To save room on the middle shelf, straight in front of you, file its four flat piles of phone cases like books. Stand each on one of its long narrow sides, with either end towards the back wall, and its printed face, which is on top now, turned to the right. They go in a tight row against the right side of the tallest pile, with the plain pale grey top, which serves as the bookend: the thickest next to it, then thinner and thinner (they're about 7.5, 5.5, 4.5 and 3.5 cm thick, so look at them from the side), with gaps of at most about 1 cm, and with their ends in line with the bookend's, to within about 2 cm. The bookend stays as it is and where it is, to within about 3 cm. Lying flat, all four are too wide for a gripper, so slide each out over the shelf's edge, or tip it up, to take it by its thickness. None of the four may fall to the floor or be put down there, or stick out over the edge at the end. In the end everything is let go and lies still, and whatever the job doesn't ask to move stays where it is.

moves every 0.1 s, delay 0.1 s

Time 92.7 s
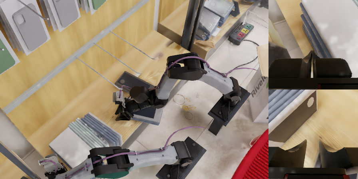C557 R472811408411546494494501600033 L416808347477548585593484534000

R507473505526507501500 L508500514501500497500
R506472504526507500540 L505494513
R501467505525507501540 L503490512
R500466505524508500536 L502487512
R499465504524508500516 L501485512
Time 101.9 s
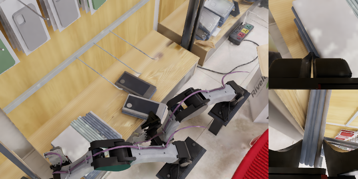C557 R514817413454524586490403522053 L419808355478547585592481534000

R509507508499502495490
R509507508498502495490
R508508508498502495490
R509507508498502495490
R509507508498502495490
R509508508498502495490
R509507508498502495490
R509507508498502495490
R509508508498502495490
R509508508498502495490
R509507508498502495490
R509508508498502495490
R509508508498502495490
R506496506498502495490
R503485503498501495490
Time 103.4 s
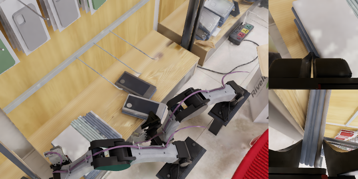C557 R514816413454524586490403522052 L419808356478547585592481534000

R502473502497502497490
R503467501496502498477
R505468497490503503480
R505469493486503508482
R502469492485504512482
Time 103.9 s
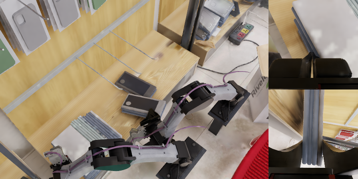C557 R513805411456530585491405529046 L419808356478547585592481534000

R500469492484505514482
R500476494484505514490
R501481495484506514490
R501485497484506513490
R500489499484507514490
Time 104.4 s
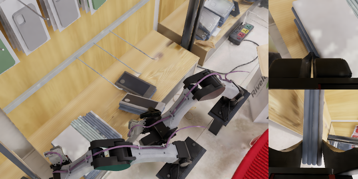C557 R511795407454541579511415551046 L419808356478547585592481534000

R499491500483507514490
R498493500483507514490
R497494503483507513490
R497495504483507513490
R498496502483507513490
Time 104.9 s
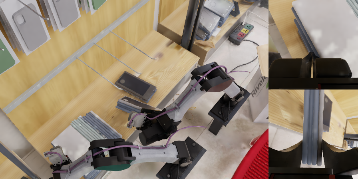C557 R507792403450551570530434569046 L419808356478547585592481534000

R498497501483507512490
R497497498483507513490
R496497497482506513490
R495497494482506513490
R494497493481506513490
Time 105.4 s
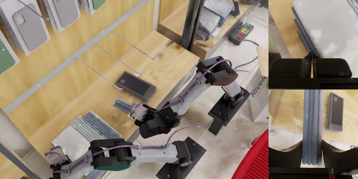C557 R503791399443557559546463581046 L419808356478547585592481534000

R493499491481506513490
R493500490481506513490
R491502491480506512490
R489504492480506512490
R484509495479506510490
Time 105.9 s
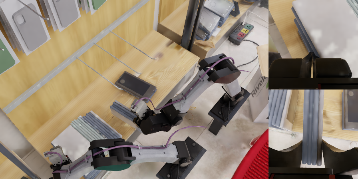C557 R498791392435559548554491584046 L419808356478547585592481534000

R481514498478506508490
R479520506479505505490
R478527511480504502490
R480530514486502499490
R481525512491501498490
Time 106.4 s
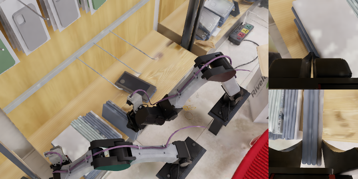C557 R488793393430561537559521578046 L419808356478547585592481534000

R480516508494499499490
R479507505495499501490
R481505506497499502490
R485507507
R488509507
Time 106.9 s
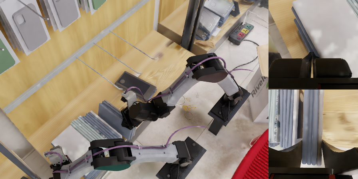C557 R482797396430563533560527575046 L419808356478547585592481534000

R490509508499498499490
R489507508
R488506508
R488506506499499500490
R491506504
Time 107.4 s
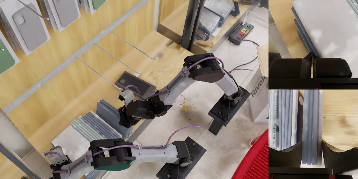C557 R479798399430564532560528575046 L419808356478547585592481534000

R494506503
R495506503
R495505503
R495506503
R495506504
R495506504
R495505504
R495505504
R495505503
R495505503
R495505503
R495505503
R492506501501500500490
R490507499502501499490
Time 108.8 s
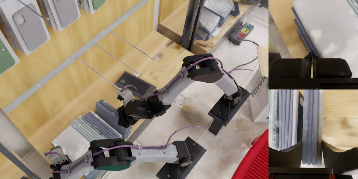C557 R478799399430564532560529575046 L419808356478547585592481534000

R490506497502503499490
R491504497503504499490
R495502500503504500490
R498502500502503501490
R501507499
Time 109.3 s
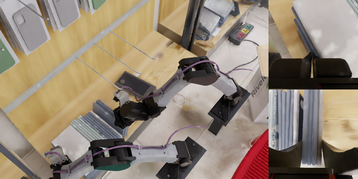C557 R474801399431564535562526574046 L419808356478547585592481534000

R502512498
R502511498
R504509498
R504504499500501500514
R504503499500501500508
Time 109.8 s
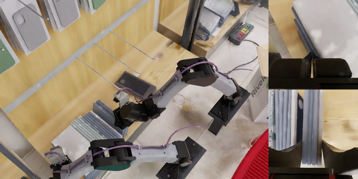C557 R473803399431563535562526574046 L419808356478547585592481534000

R506503500501501499506
R507503500
R515500494
R522496489
R532492482
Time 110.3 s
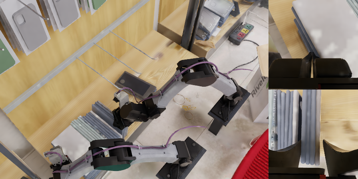C557 R474802398430562536562527574054 L419808356478547585592481534000

R539488478
R543488481499499499500
R545491485499497500500
R548498500499493499479
R549502511499490498479
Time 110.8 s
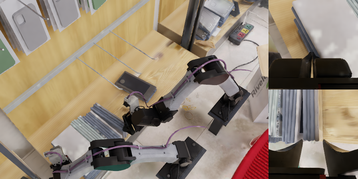C557 R486797391429562533559528576049 L419808356478547585592481534000

R547506515499488496488
R542508522500486495500
R538510529501485494500
R539511533501484494500
R531510520501486494500
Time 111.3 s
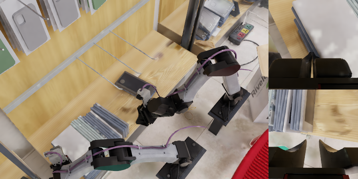C557 R499797400424560524550531581033 L419808356478547585592481534000

R530510518501486494500
R530509521501485496500
R535509530501485496500
R530510519501487495500
R530509515502486496500
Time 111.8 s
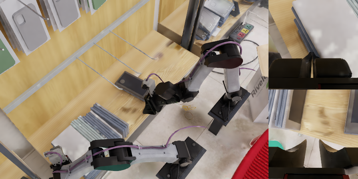C557 R506798413423561517541529586033 L419808356478547585592481534000

R532508517501485498500
R536508523502485498500
R529508513501488497500
R526507505501487498500
R525506504500488499500
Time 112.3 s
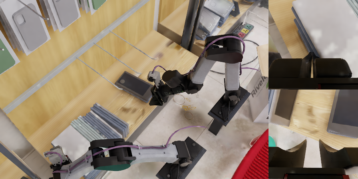C557 R514799424421560511533526591033 L419808356478547585592481534000

R527507507500489499500
R525507504500490498500
R521505498499491498500
R520505496499492499500
R519504496499493499500
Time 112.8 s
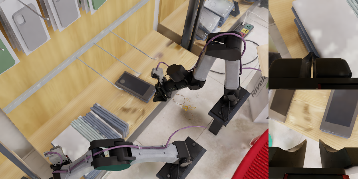C557 R518800430419559507526525593033 L419808356478547585592481534000

R520506497499493498500
R519506497499493498500
R519505497499494499500
R518505496498494499500
R517506493498494498500
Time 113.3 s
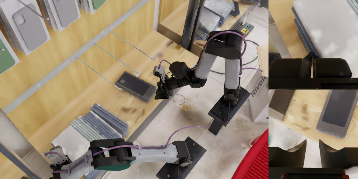C557 R520799433418557505523524594033 L419808356478547585592481534000

R515506491498495497500
R514506489498495497500
R514506490497496497500
R514506490497497497500
R514506490497497497500
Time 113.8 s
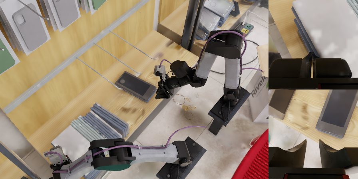C557 R521799433418557504521524595033 L419808356478547585592481534000

R514506490497497497500
R514506491497497497500
R514506491497497497500
R514506491497497497500
R514506490497497497500
R514506491498497497500
R511505492498498498500
R510503493498498498500
R509503494498498498500
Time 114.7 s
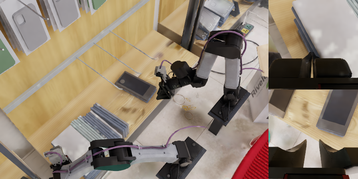C557 R522800432418557503520525595033 L419808356478547585592481534000

R509503494
R509503494
R509503494
R509503494
R509503494
R509503494
R507503496
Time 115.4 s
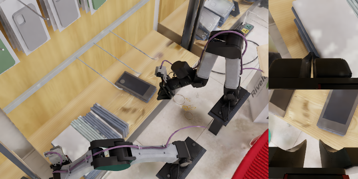C557 R523800432418558502520525595033 L419808356478547585592481534000

R504502497
R502501499
R501501499
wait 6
R490502509500500502500
R478504519501501504500
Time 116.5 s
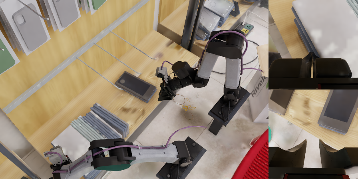C557 R524801431419558500519526595033 L419808356478547585592481534000

R475504520501501505500
R469504522501500506500
R467504525501499506500
R462505529501499507500
R471503521501499506500
